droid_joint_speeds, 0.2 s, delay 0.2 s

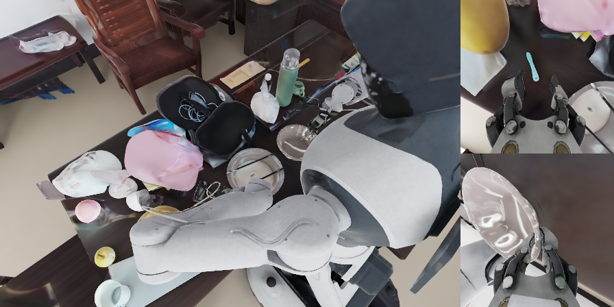R joints -143 16 104 -115 24 3 24, 271 -274 55, 12 44 -89, 16 -89 -42, 6. L joints 7 -37 39 -135 -99 42 87, 288 264 102, 55 30 -78, 54 -84 6, 49. Camera 15 410 982, 38 -33 -87, -65 -76 0

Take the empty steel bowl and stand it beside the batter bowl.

[-0.03, 0.02, 0.02, 0.01, 0.02, 0.00, -0.02, 1.00, -0.08, -0.64, 0.21, 0.15, -0.44, -0.61, 0.05, 0.54]
